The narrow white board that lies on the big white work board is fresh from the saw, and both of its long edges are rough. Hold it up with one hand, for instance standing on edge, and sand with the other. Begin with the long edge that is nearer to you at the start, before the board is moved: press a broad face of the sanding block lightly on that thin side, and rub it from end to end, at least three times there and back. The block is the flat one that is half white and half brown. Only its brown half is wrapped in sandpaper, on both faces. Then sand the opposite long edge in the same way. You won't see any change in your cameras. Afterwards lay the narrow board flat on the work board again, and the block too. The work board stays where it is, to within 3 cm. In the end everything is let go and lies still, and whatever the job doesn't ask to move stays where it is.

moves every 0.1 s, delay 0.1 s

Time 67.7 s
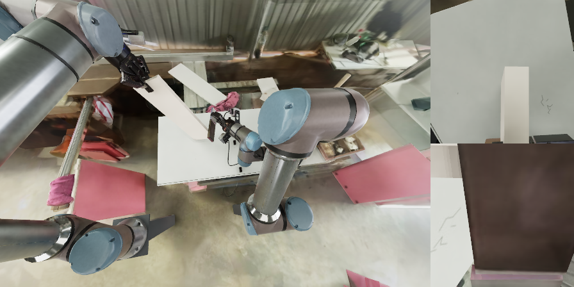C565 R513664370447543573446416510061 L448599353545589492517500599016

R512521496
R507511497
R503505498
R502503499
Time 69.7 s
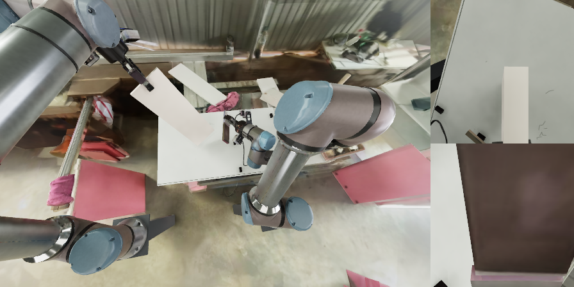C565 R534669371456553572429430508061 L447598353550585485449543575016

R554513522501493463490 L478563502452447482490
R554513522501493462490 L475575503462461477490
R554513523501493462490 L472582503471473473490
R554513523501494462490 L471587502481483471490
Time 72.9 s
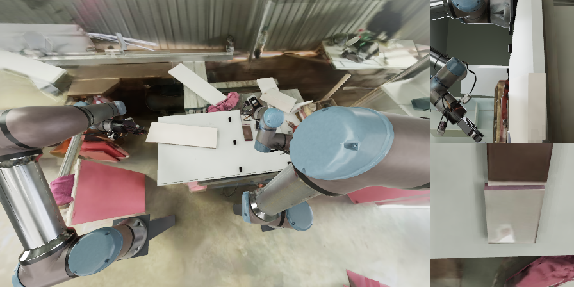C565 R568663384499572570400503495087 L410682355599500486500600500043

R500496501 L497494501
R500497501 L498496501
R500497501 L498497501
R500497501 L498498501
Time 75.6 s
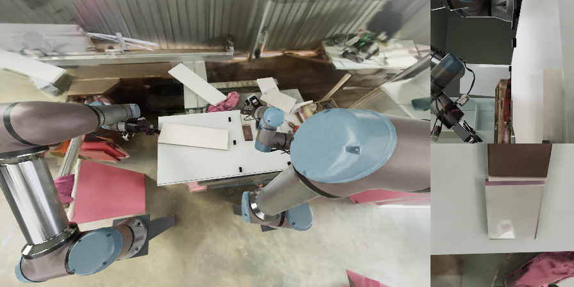C565 R568662384499571570400503495087 L431680355599500486500600500043

L467473503500500500540
L461464504500500500540
L465464503500500500530
L471467503500500500514
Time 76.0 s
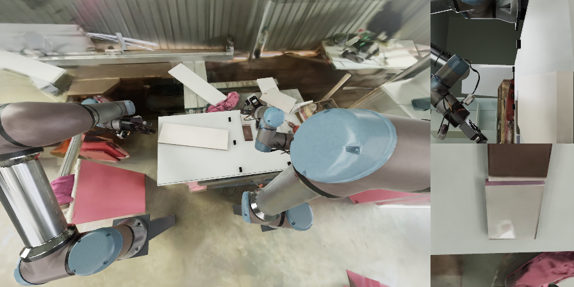C565 R568662384499571570400503495087 L424675355599500486500600500078

L480477502
L488485502
L493492501
L497496501
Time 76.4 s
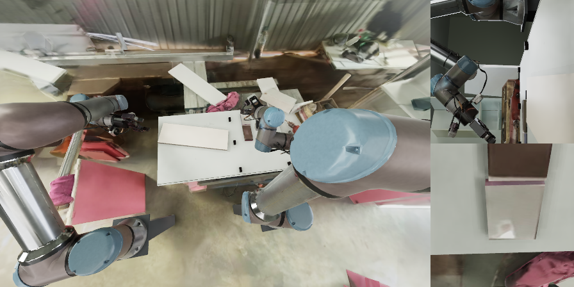C565 R568662384499571570400503495087 L419669355599500486500600500087

L498498501
L499499501
hold
hold
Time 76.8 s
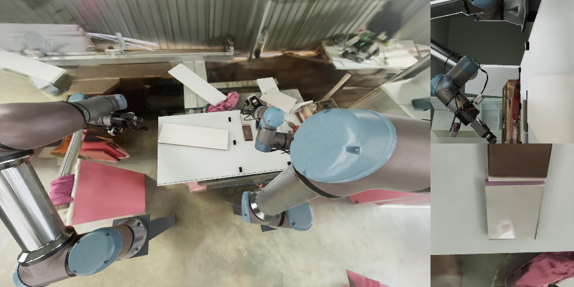C565 R568662384499571570400503495087 L418668355599500486500600500087

hold
hold
hold
hold
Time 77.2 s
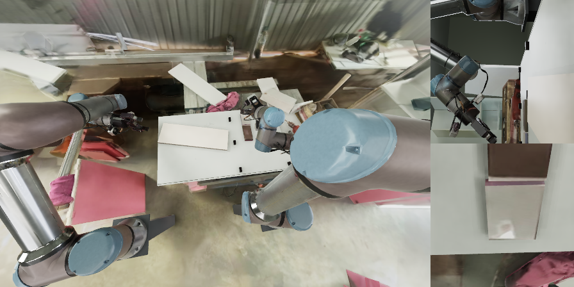C565 R568662384499571570400503495087 L418668356599500486500600500087

hold
hold
hold
hold
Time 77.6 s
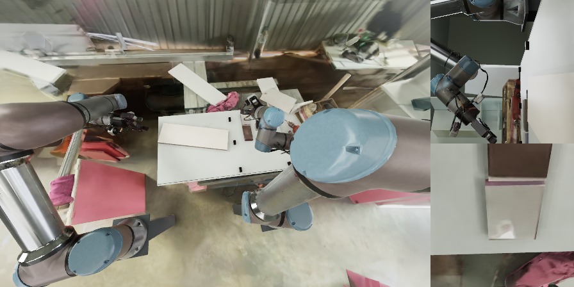C565 R568662384499571570400503495087 L418668356599500486500600500087

hold
hold
hold
hold
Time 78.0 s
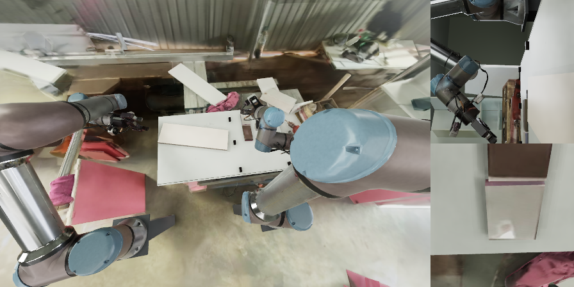C565 R568662384499571570400503495087 L418668356599500486500600500087

done
